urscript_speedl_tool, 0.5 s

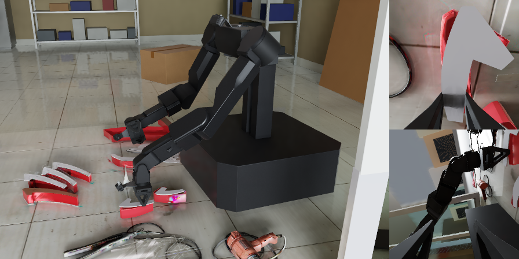R -254 642 1657, 35 0 -94, 23 97 9, 54. L -214 836 1408, 1 100 1, -30 0 96, 27. Base. Camera 892, 0 34 94, 100 0 0

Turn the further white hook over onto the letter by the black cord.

speedl(in_tool([0.000, 0.000, 0.000, 0.00, 0.00, 0.00]), a=5) # right
rq_move(117) # right
speedl(in_tool([0.000, 0.004, 0.000, -0.01, 0.00, 0.00]), a=5) # left
rq_move(147) # left
set_base([0.000, 0.000, 0.000])
